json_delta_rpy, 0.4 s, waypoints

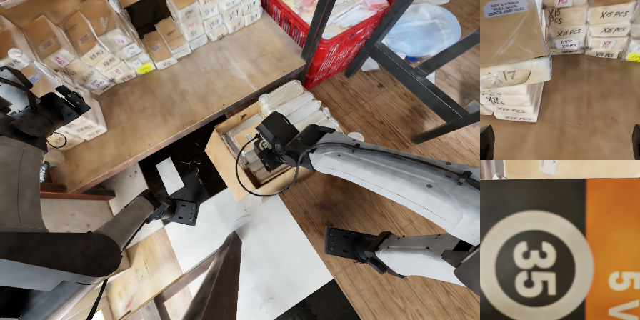R 247 -15 244, 23 18 -96, 68 -73 2, 70. L 237 589 446, 62 59 -51, 69 -72 1, 97. Camera 68 25 777, 25 13 -96, 17 -98 -9

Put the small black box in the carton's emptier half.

{"right": {"position": {"x": 7.0, "y": 9.5, "z": 13.4}, "rotation": {"roll": 2.3, "pitch": -1.2, "yaw": 0.0}, "grip": 0.31}, "left": {"position": {"x": -14.3, "y": 33.1, "z": -0.1}, "rotation": {"roll": 2.8, "pitch": -2.4, "yaw": 4.4}, "grip": 1.00}}
